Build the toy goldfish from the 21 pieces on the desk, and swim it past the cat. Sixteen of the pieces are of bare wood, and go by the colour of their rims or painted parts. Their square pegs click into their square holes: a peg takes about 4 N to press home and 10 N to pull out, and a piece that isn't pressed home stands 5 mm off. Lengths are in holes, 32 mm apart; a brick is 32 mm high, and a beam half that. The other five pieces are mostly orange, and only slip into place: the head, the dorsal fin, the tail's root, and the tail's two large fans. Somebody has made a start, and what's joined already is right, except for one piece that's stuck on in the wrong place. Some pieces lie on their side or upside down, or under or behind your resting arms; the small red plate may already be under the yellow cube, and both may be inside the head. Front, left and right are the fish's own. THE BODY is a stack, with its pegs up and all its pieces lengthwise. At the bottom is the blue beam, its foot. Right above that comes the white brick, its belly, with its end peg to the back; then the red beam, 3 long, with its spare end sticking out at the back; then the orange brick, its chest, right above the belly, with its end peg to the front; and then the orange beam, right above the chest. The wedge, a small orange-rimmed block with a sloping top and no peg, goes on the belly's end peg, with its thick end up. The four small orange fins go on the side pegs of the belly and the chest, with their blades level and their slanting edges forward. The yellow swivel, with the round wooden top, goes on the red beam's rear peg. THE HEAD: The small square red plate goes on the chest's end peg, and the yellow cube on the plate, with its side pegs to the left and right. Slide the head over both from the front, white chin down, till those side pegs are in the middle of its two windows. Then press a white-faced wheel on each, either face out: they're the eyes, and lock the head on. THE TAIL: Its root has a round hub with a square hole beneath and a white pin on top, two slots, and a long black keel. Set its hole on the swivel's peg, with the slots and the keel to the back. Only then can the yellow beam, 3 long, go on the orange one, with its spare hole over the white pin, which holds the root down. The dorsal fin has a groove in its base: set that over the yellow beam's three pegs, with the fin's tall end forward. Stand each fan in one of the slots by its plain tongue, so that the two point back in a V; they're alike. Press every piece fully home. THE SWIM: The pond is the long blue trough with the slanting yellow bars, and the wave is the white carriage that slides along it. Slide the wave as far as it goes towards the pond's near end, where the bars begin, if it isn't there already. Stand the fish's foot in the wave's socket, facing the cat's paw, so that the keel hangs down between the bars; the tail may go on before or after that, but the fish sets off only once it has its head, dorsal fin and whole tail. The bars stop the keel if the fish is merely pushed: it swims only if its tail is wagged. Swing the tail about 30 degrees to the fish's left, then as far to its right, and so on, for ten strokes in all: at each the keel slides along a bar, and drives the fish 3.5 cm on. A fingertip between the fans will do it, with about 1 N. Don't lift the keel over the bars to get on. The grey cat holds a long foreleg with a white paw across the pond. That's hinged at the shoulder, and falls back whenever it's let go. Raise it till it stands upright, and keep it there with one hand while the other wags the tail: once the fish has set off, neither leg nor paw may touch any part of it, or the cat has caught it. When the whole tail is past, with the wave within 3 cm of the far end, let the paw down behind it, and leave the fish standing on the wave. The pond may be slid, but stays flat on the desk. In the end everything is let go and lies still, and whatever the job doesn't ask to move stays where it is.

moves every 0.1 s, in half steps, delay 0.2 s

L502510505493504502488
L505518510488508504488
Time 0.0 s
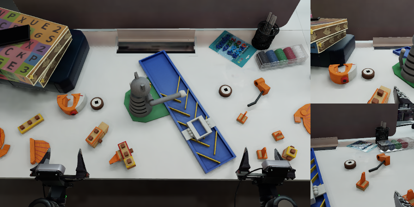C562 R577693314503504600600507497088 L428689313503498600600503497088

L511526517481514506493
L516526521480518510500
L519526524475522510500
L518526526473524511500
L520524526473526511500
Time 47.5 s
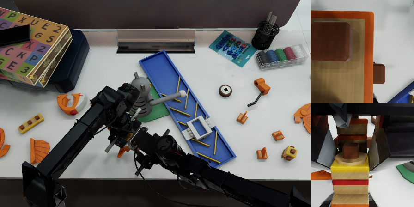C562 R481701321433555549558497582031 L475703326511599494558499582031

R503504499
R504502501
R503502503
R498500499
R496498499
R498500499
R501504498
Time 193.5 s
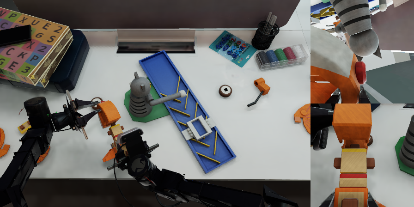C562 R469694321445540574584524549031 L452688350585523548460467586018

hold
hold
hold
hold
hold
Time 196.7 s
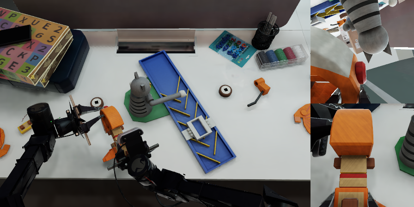C562 R469694321445540574584524549031 L455689345585522547462464585018

L507504487
L507504487
L505506487
L505506487
L507506487
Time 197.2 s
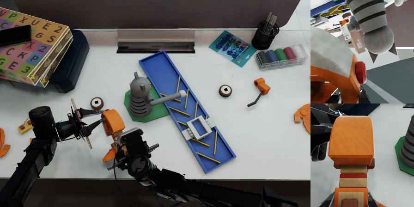C562 R469694321445540574584524549031 L456690342585522547463463585018

L507506487
L503504492
L503504492
L503506491
L505506491
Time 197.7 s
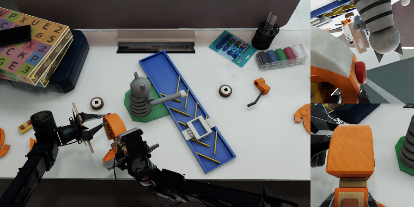C562 R469694321445540574584524549031 L457691339586522547463463585018

L503504492
L502504494
L502504494
L501504498
hold
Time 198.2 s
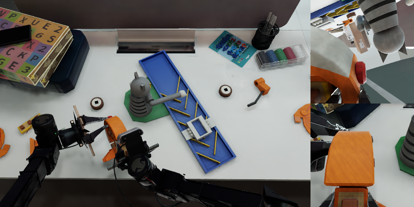C562 R469694321445540574584524549031 L458692337586522547463463585018

hold
hold
L500502500500500500514
L500502500500500500509
L500502500500500500506
hold
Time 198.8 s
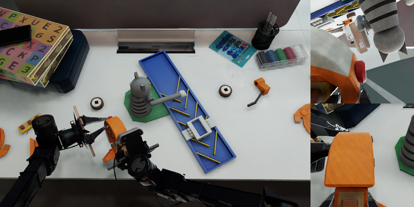C562 R469694321445540574584524549031 L458692337585522547463463585023

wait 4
L496500499
L491498495
L479494488
L469490480
L457488472
L450484467499502502500
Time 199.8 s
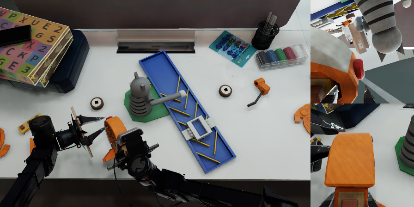C562 R469694321445540574584524549031 L455692336585522548462463585026

L467488484501506515500
L486492503501510526500
L494500517502512535500
R503502499498502499490 L494506521501510539500
R503502499 L496506522500510540500
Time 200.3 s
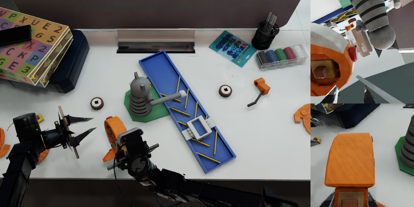C562 R469694321445540574584524549031 L448688334584528547467459585026

R504504499497504497490 L496504522500510540500
R505506498495506496490 L495504520500510540500
R507508498494508494490 L493504519499512540500
R509512499493510491490 L493504519499512540500
R513514500493510491490 L494504517499512540500
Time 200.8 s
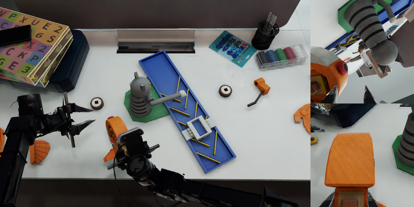C562 R470694321448542575585523547031 L447688342573555540490449586026

R515518501491512488490 L492504516500512540500
R515520501491514488490 L491506518500512540500
R515520499490514488490 L491510520500510540500
R517522500490514488490 L491514520500510540500
R521522501490516486490 L489520519500510540500
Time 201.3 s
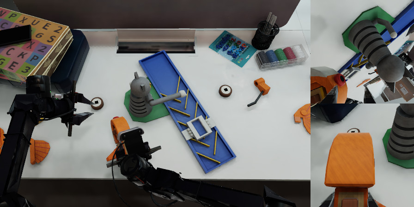C562 R472696322457549576590520538031 L446688348556575535515449585026

R521522501488518485490 L489524519500510540500
R522522499489518483490 L488530521500510542500
R523524500489518483490 L487534523500512542500
R525524501491516484490 L485540524500512542500
R525522501491516484490 L485542524502510541500
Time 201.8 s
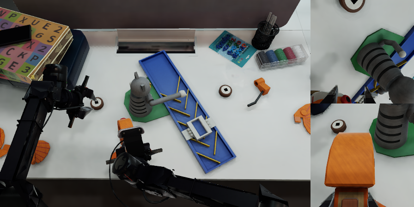C562 R474698322469557576595516527031 L445693354536587533535455582026

R525520501491516484490 L486542527504510542500
R527520501491518484490 L487540529504510542500
R527520501493516485490 L485540531504510542500
R527518503493516485490 L485538531504510542500
R525516502495514485490 L485538531504510542500
